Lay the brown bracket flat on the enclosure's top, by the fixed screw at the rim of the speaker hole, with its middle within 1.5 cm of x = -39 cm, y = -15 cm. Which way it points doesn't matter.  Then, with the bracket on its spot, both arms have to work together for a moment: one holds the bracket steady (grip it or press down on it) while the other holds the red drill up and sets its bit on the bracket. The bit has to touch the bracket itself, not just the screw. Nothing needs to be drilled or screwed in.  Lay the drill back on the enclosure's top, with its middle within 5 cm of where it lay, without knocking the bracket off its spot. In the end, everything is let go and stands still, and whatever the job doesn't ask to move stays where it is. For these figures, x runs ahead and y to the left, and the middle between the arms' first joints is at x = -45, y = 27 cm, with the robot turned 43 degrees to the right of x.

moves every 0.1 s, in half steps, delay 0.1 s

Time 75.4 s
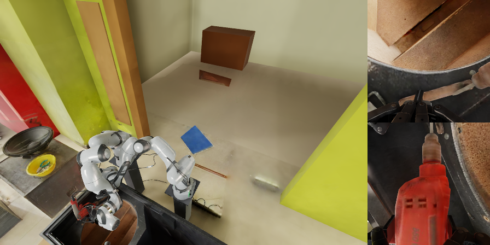C541 R306849393413530538505585447078e347734435 L332874433493600496407492463001e428740468

R500518489496502506490 L501504502
R500518489496502506490 L501502502
R498518490496502506490 L501502502
R498518490496502506490 L501502502
R498518490496502506490 L501504502
R498518490496502506490 L501504502
R502520489496502506490 L501502502
R503522486495502504490 L501502502
R503526486495500504490 L501504502
R503530486494500502490 L501504502
R503532486494500500490 L501502502
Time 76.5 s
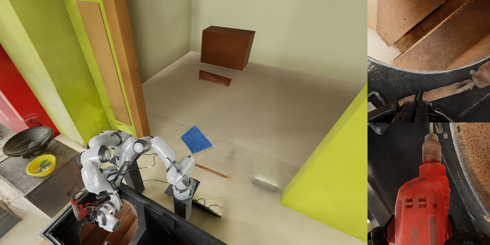C541 R306849393412527540503585448078e348736435 L332874433493600496407492463001e428740468

R501536487494500500490 L501502502
R501536487493500498490 L501502502
R501536487493498498490 L501502502
R502536489493498498490 L503504501
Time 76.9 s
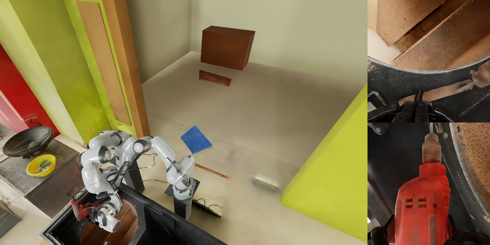C541 R306849393412526540502585448078e348737434 L332874433493600496407492463001e428740468

R502534489493498498490 L501502502
R502534489493498498490 L503502501
R502534489493498498490 L503502501
R502534489492498496490 L503502501
R502534489492498496490 L503502501
R502534489490500497490 L503502501
R502534489490500497490 L503502501
R502534489490500497490 L503502501
R502534489490500497490 L503502501
R502534489490500497490 L503502501
R502534489490500497490 L503502501
